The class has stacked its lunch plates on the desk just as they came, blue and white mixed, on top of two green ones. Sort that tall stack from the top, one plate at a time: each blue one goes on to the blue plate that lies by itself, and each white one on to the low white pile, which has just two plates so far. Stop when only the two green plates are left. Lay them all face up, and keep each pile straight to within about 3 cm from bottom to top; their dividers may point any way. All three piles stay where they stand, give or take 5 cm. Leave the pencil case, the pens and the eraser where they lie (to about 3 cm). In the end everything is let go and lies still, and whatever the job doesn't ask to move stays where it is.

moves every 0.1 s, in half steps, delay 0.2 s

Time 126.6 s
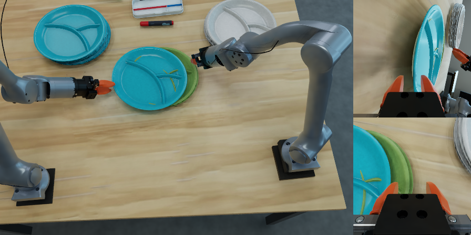C566 R513734409469581549408488462042 L443737382575557533447582479027

L510510499498500500479
L506506499498500500486
hold
hold
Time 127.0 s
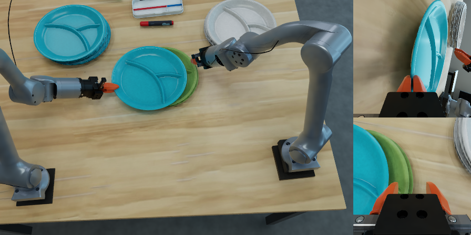C566 R513734409469581549408488462042 L445739383576556533448583480002

hold
hold
L498496498
L498492498
L492480499
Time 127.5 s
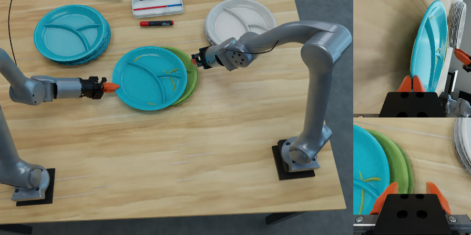C566 R513734409469581549408488462042 L445739383576556532448583479002

L486472500500498498498
L465460515503496496498
L450456523503494496498
L429452544504490499498
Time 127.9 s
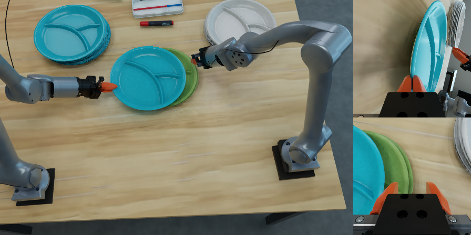C566 R513734409469581549408488462042 L442734381577556531449583478002

L413456554504490501498
L402458565504488501498
L397462568502488500498
L395470570502488500498
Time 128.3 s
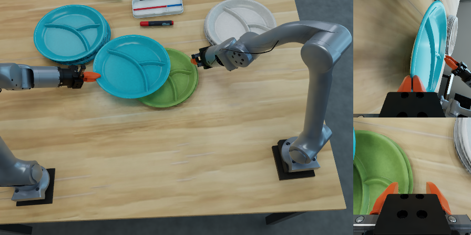C566 R513734409469581549408488462042 L426726390575556536450583475002

L395478570502486500498
L393488567502486500498
L391494567502488500498
L391498567500488500498
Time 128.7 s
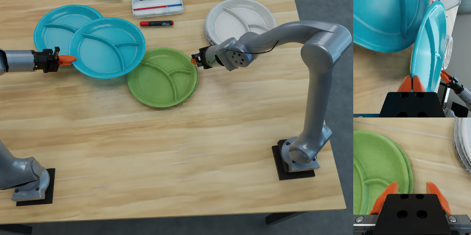C566 R513734409469581549408488462042 L405722404572556542452583472002

L393498567500488500498
L400502562500490500498
L407506557502490500498
L433516543502492500498
